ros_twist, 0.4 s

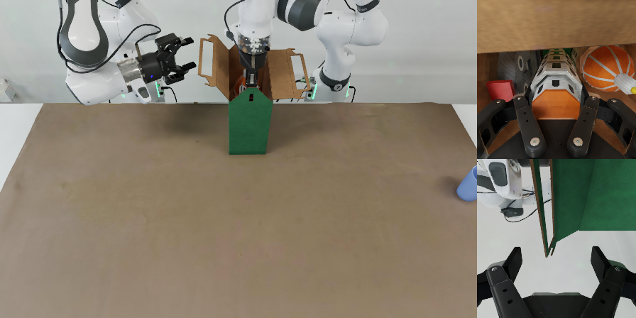R 249 -136 298, -51 86 0, -1 0 -100, 80. L 308 33 194, 2 -1 -100, -100 6 -2, 63. Camera 1045 -31 878, -58 3 -81, 2 100 2

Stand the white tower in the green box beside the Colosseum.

right_twist: {linear: {x: 0.000, y: 0.000, z: 0.000}, angular: {x: 0.00, y: 0.00, z: 0.00}}
right_gripper: {position: 0.080}
left_twist: {linear: {x: -0.006, y: 0.002, z: 0.012}, angular: {x: -0.01, y: -0.02, z: 0.01}}
left_gripper: {position: 0.078}
